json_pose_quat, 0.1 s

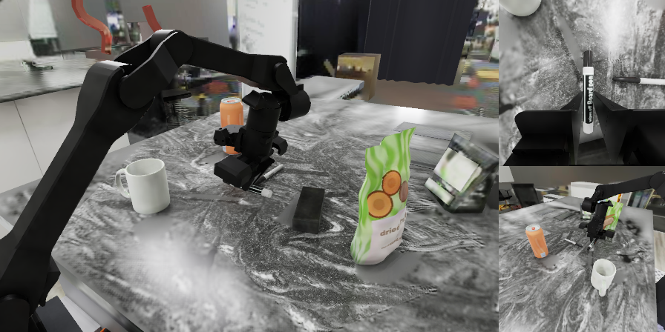R 438 3 47, -4 25 -97, 99 13 0, 12. Camera 27 -372 373, 66 60 -45, 66 -75 -3
{"arm": {"position": [0.438, 0.003, 0.047], "rotation": [0.097, -0.653, -0.747, -0.083], "gripper": 0.012}}

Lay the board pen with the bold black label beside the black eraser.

{"arm": {"position": [0.443, -0.011, 0.053], "rotation": [0.085, -0.728, -0.674, -0.088], "gripper": 0.000}}
